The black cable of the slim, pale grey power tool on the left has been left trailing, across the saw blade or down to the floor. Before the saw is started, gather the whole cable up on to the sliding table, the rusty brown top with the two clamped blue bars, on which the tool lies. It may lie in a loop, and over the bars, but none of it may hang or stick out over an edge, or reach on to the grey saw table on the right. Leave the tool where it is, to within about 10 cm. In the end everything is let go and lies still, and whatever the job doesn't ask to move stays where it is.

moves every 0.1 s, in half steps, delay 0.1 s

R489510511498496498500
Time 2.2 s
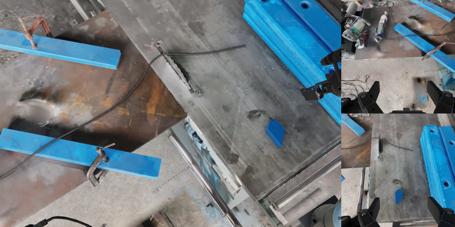C568 R605777384473588540585502553087 L419775271472587541585503553087

R476520522498492496500
R451540545497484492500
R435552559497480488500
R419568576494476483493
R413570581494474483493
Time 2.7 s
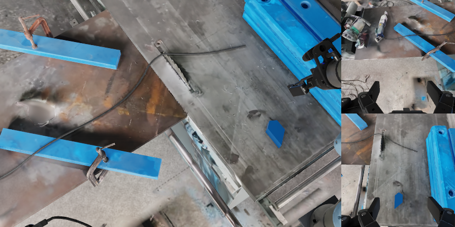C568 R594787394476591534578497563087 L419775271472587541585503553087

R408574587494472483491
R410576585494472485500
R410574585494472483494
R410574585494472483500
R408574587496470483494
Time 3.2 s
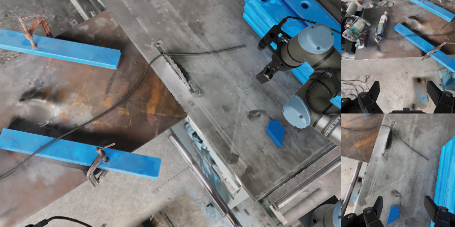C568 R574804413482595524561492578074 L419775271472587541585503553087

R408576587496470483500
R408576585494472483494
R408576585494472483500
R408576585494472483494
R408576587494470483500
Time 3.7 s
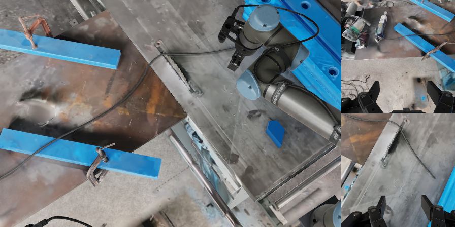C568 R553821433489598517541489591068 L419775271472587541585503553087

R408576585494472483495
R408576585494472483500
R408576585494472481494
R408576585494470481500
R413574581494472483494
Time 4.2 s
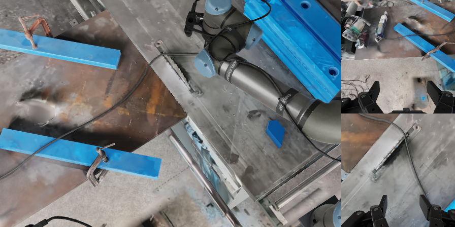C568 R532838452500599511518490598059 L419775271472587541585503553087

R417570578496474485500
R431558565495478487500
R442550554497482490500
R458536538497486492500
R469528529499490494500
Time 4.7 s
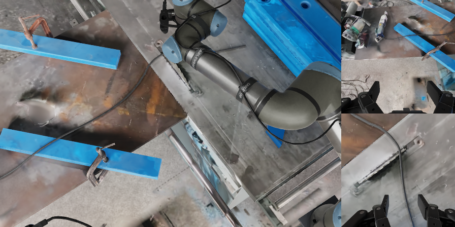C568 R517851467508599508501492600057 L419775271472587541585503553087

R484514514498494496500
R493508505
hold
hold
hold
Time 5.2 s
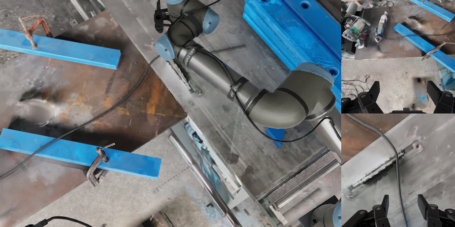C568 R515853468510599507498493600057 L419775271472587541585503553087

R498512500500500500495
R498524500500500500495
R500548500500500500491
R500564498500500500495
R500576498500500500491
R498578498500500500495
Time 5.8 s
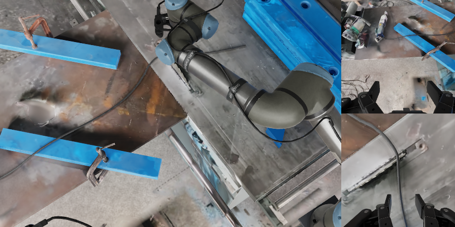C568 R515863468509599508498492600047 L419775271472587541585503553087

R498572500500500500492
R498564498
R500550500500500500495
R500542498
R500530500
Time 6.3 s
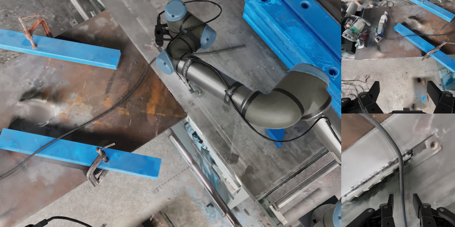C568 R515876468509599508498492600038 L419775271472587541585503553087

R500522498
R500512500500500500462
R500506500500500500462
R500502500500500500463
R500500500500500500478
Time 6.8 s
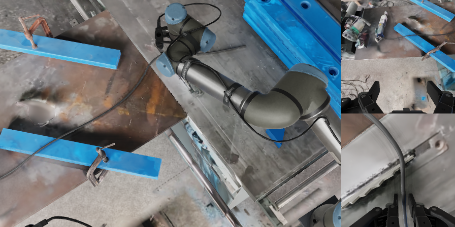C568 R515879468509599508498492600007 L419775271472587541585503553087

R500500500500500500492
R500500500500500500493
R500500500500500500493
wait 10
R498486498500502500493
R496472496500504500493
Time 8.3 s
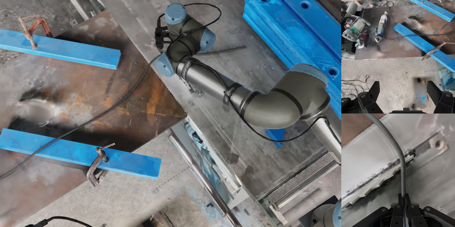C568 R515879468509599508498492600007 L419775271472587541585503553087

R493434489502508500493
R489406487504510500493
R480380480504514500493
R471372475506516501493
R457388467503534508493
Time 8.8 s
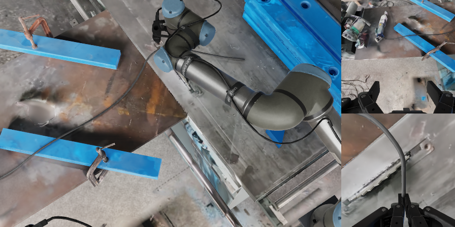C568 R512860464510599509507491599007 L419775271472587541585503553087

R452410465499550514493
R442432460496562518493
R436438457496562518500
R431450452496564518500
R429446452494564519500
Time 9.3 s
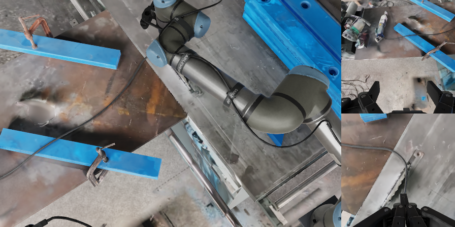C568 R499844455502600504550496587000 L419775271472587541585503553087

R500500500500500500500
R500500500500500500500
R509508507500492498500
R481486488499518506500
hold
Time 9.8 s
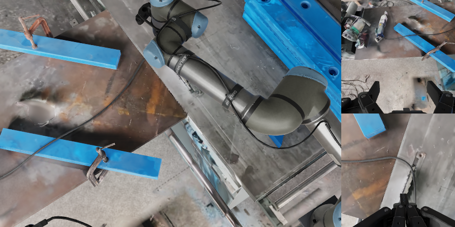C568 R496842453499600503558498581000 L419775271472587541585503553087

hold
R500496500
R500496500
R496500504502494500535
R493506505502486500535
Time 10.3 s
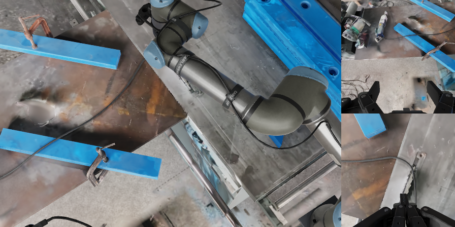C568 R496842453499600504558498581000 L419775271472587541585503553087

R487518511506470501537
R484532514508458501525
R478542518512444501515
R476544520512440501500
R476548520514436500500
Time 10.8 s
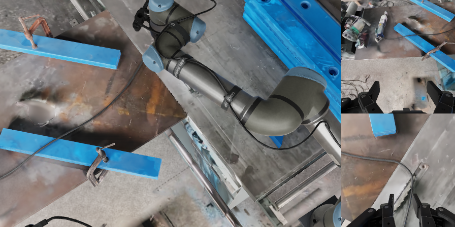C568 R492847456495599510528492596039 L419775271472587541585503553087

R476546522514436500500
R476548520514436500505
R474546519512436501505
R478550518512436501508
R480550518512436501500
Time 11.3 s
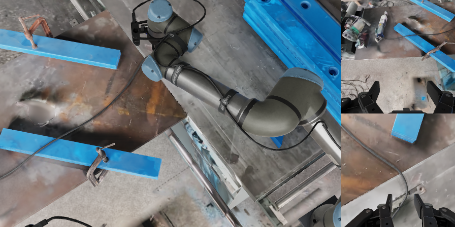C568 R486856461487598516478481596045 L419775271472587541585503553087

R484556518508456501500
R484558516504474500500
R486562515502492500495
R489560513502496500495
R491556511500500498493
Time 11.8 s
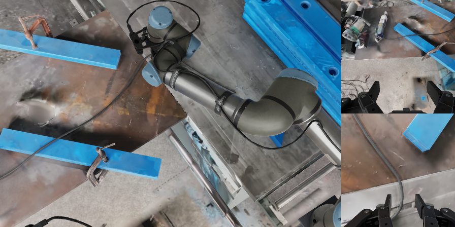C568 R482868464483597518458477588043 L419775271472587541585503553087

R491552509
R495542508
R495536506
R497524506
R498520504
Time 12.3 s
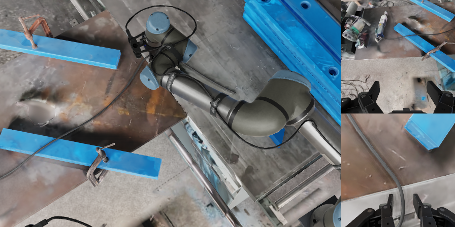C568 R481876466484597517458477588040 L419775271472587541585503553087

R500512502500500500460
R502508502500500500460
R502506500500500500460
R502506500500500500475
R502504500500500500490
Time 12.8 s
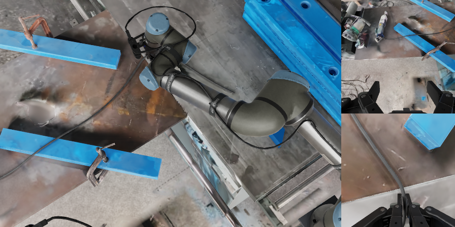C568 R480878466483597517458477588007 L419775271472587541585503553087

R502502500500500500493
R502502500500500500493
R500500500500500500493
hold
hold
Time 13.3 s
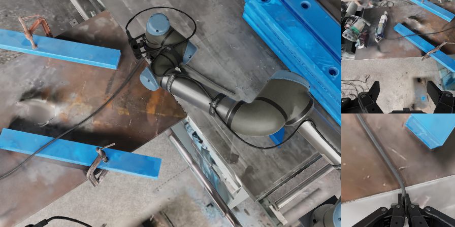C568 R480878466483597517458477588007 L419775271472587541585503553087

hold
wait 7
R500486498500504502493
R500472496502506504493
R499436490501514510493
R498412486503520512493
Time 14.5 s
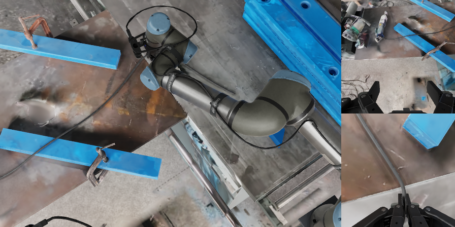C568 R481874465482597518462476589007 L419775271472587541585503553087

R496384479504528517493
R494376477506530519493
R490382477502536520493
R486398478496538520493
R486424482488546521493
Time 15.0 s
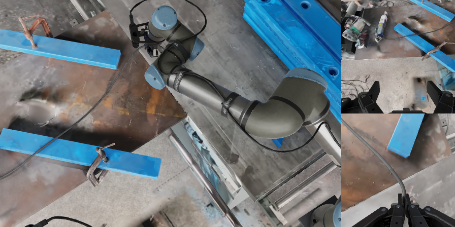C568 R479849461474593525489471595007 L419775271472587541585503553087

R488442483481550524493
R487452487477552526493
R487452487477552526493
R487452489479552524493
R485450486479554524493
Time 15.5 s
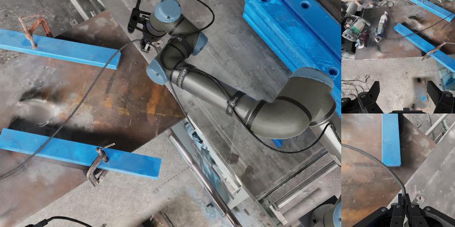C568 R476838457466591523532489594007 L419775271472587541585503553087

R485454486477552524493
R484456484477552526493
R484454484477552526493
R483454486479554524493
R481452486477554524493
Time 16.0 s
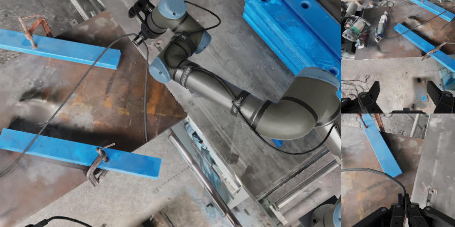C568 R473829455459589522565511576007 L419775271472587541585503553087

R483454486479552524493
R485454486477552526493
R484454484479552524493
R483456486477552524493
R485458486480548522493
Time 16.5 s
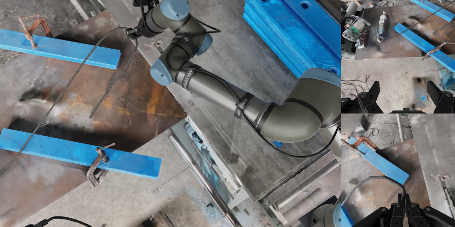C568 R468818451453584526586537535007 L419775271472587541585503553087

R489464489484542520493
R491468489486534517493
R493476493491524511493
R494480497493518509493
R496486498497510506493
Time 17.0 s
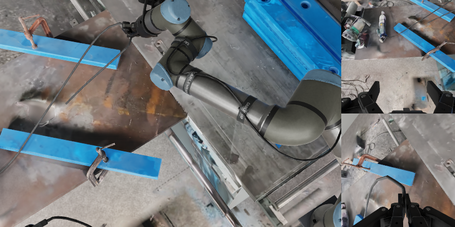C568 R467813449450582529586549510007 L419775271472587541585503553087

R500490500
hold
hold
hold
hold
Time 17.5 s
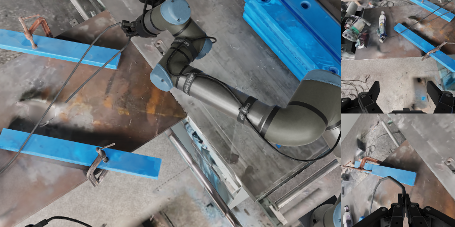C568 R466812449449581530586551507007 L419775271472587541585503553087

hold
hold
hold
R491502489498500500493
R482506478494502501493
R461514452488504503493
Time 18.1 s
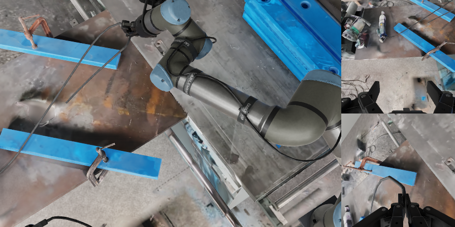C568 R466812448449581530586551506007 L419775271472587541585503553087

R445520434481504504493
R427526414477506506493
R421528407473506507493
R418536401471508507493
R422540403471508507493
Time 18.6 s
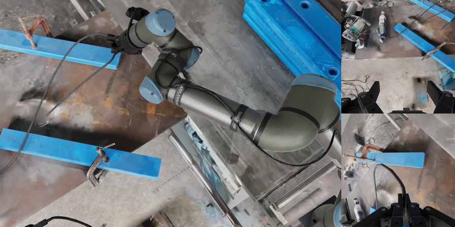C568 R450816430446583518583555492007 L419775271472587541585503553087

R431560410469508507493
R439574417469508509493
R461590435472504499493
R475594449479500490493
R493596471484496484493
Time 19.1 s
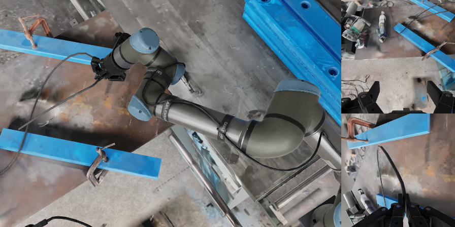C568 R439832413446584503581553476007 L419775271472587541585503553087

R500596480485496486493
R509600489487496489493
R515600496487498489493
R518600498487498489493
R520600500487498487493
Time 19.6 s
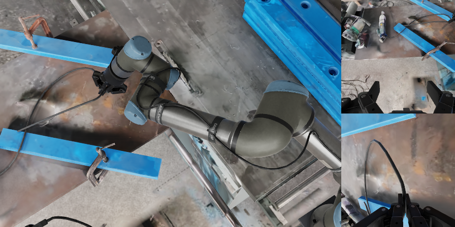C568 R441853411454589493586542473007 L419775271472587541585503553087

R518594500489496489493
R516590500489496489493
R514576500491498491493
R512564499493498493493
R508546499494498495493
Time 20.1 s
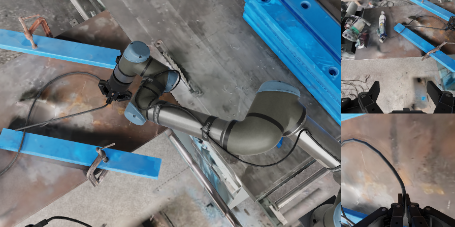C568 R444870411461591486590534472007 L419775271472587541585503553087

R506536499494498495493
R502520498
R502512500
R500506500
R500506500
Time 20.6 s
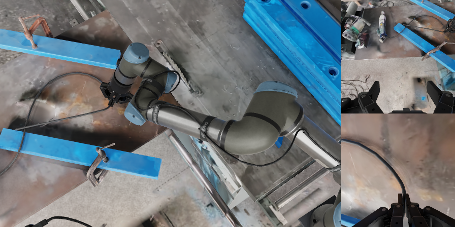C568 R445875411463591483591531472007 L419775271472587541585503553087

R500504498
R500506498
R500504498
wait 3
R500500500500500500532
R500500500500500500532
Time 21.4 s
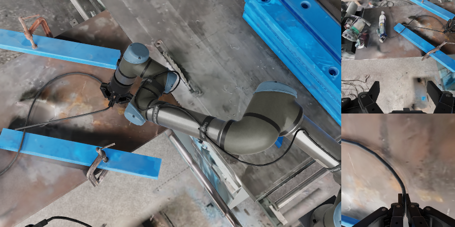C568 R445875411463591483591531472007 L419775271472587541585503553087

R500500500500500500532
R500500500500500500521
R500500500500500500509
hold
hold
